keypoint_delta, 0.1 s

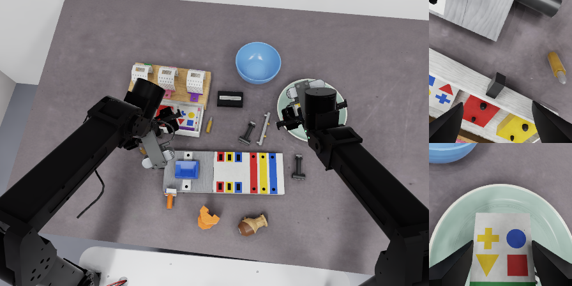R 250 694 333, 11 71 69, 92 -33 19, 56. L -155 691 260, 4 96 26, -92 13 -36, 64. Camera 763, 0 95 31, 100 0 0

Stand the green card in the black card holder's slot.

R490484503542488505459507498 L500500500504499502496501498
